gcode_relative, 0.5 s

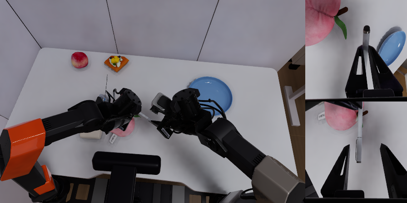R 250 -48 194, 35 62 -70, 88 -48 1, 41. L 284 37 148, 53 -25 -81, 71 -39 59, 8. Camera 12 -49 809, 43 3 -90, 9 -100 1

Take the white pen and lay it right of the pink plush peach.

T1 G91 G1 X-0.2 Y-1.0 Z-0.9 A-0.2 B0.2 C0.0 S39.8
T2 G91 G1 X-0.3 Y-1.1 Z0.4 A-0.1 B0.1 C0.0 S0.0
